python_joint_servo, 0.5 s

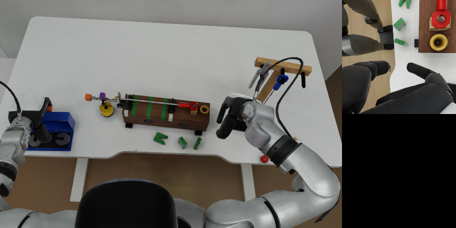R joints -36 -77 45 -19 14 50 35, 307 -216 134, -18 32 -93, 96 -14 -24, 29, tips -10 89 192, -11 134 194, -17 98 120, -37 101 116, -58 102 120. L joints -30 76 -55 20 12 6 -6, 377 322 51, 20 1 -98, 98 3 20, 90, tips -6 50 204, -4 156 209, 5 92 125, 26 97 121, 46 100 126. Camera -22 -13 868, 45 -7 -89, -5 -100 5
right.servo_j([-0.632, -1.341, 0.788, -0.328, 0.251, 0.866, 0.605])
right.gripper.move(0.029)
right.move_thumb(-0.010, 0.089, 0.192)
right.move_index(-0.011, 0.134, 0.194)
right.move_middle(-0.017, 0.098, 0.120)
right.move_ring(-0.037, 0.101, 0.116)
right.move_little(-0.058, 0.102, 0.120)
left.servo_j([-0.518, 1.324, -0.953, 0.347, 0.217, 0.109, -0.102])
left.gripper.move(0.090)
left.move_thumb(-0.006, 0.050, 0.204)
left.move_index(-0.004, 0.156, 0.209)
left.move_middle(0.005, 0.092, 0.125)
left.move_ring(0.026, 0.097, 0.121)
left.move_little(0.046, 0.100, 0.126)

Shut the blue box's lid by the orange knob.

right.gripper.move(0.033)
right.move_index(-0.011, 0.133, 0.194)
left.servo_j([-0.271, 1.713, -0.902, -0.109, -0.007, 0.219, 0.050])
left.gripper.move(0.097)
left.move_little(0.046, 0.101, 0.126)
